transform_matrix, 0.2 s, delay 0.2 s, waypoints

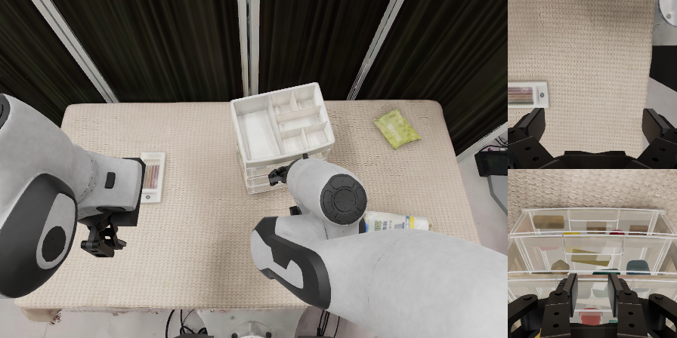R 500 -65 145, 51 13 -85, -27 96 -1, 28. L 332 249 302, 0 -2 -100, -100 -2 0, 85. Camera 196 15 854, 39 1 -92, 2 -100 0
right matrix: -0.817 -0.274 0.508 0.500 -0.239 0.962 0.134 -0.065 -0.525 -0.012 -0.851 0.145; gripper: 0.028
left matrix: 0.018 -1.000 0.002 0.332 -1.000 -0.018 -0.022 0.249 0.022 -0.002 -1.000 0.302; gripper: 0.085

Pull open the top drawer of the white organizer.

right matrix: -0.832 -0.268 0.485 0.492 -0.233 0.963 0.133 -0.067 -0.503 -0.002 -0.864 0.140
